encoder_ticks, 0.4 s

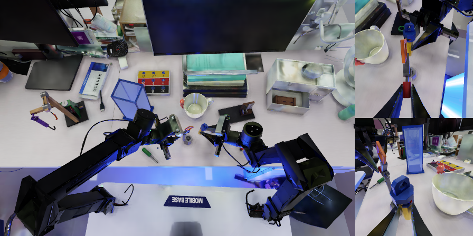R joints 20 105 24 69 -52 -7, 282 -54 81, 28 95 -15, 96 -29 -5, 17. L joints -32 77 44 -13 23 26, 247 48 115, 27 -70 -67, -93 -36 0, 12. Camera 7 5 866, 38 5 -92, 5 -100 -4
2278,3241,2323,2836,1455,1965,17,1685,2929,2551,1897,2311,2342,12

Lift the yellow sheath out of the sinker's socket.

2225,3155,2168,2922,1748,2039,0,1692,2922,2539,1902,2317,2349,0
